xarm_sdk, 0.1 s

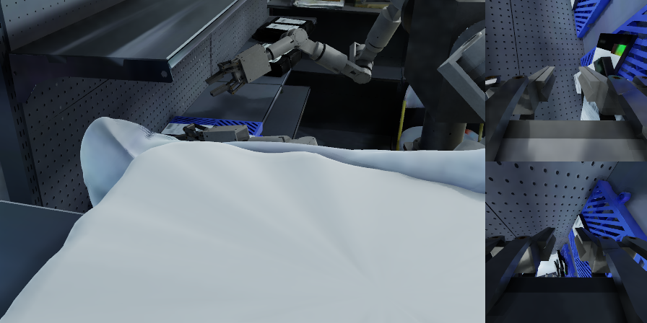R 670 -325 148, 79 51 -33, -28 -18 -94, 31. L 693 162 171, 78 -55 -31, -25 19 -95, 37. Base. Camera 486 1218 712, 5 -88 -47, -100 -6 0
right.set_servo_cartesian([670.4, -324.6, 147.8, -109.6, 0.5, -57.0])
right.set_gripper_position(353)
left.set_servo_cartesian([692.6, 161.6, 171.2, -108.0, 0.6, -125.4])
left.set_gripper_position(424)
base.move(0.0, 0.0, 0.0)

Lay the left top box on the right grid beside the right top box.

right.set_servo_cartesian([670.3, -324.8, 147.6, -109.5, 0.5, -57.0])
right.set_gripper_position(352)
left.set_servo_cartesian([700.4, 209.7, 173.9, -106.5, 0.0, -121.8])
left.set_gripper_position(418)
